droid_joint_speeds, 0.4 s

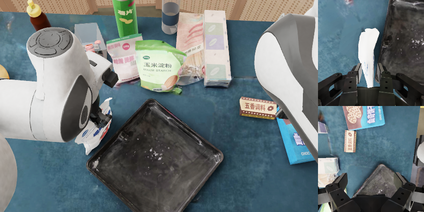R joints 1 -40 0 -154 0 113 45, 328 -245 304, -1 1 -100, -100 -1 1, 85. L joints 6 -28 -24 -169 -18 142 -18, 313 172 152, 1 1 -100, -49 -87 -1, 30. Camera 41 -11 853, 41 2 -91, 5 -100 0

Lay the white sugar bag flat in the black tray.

[0.00, 0.00, 0.00, 0.00, 0.00, 0.00, 0.00, 0.00, 0.01, -0.01, -0.01, 0.00, 0.00, -0.01, 0.00, 0.65]
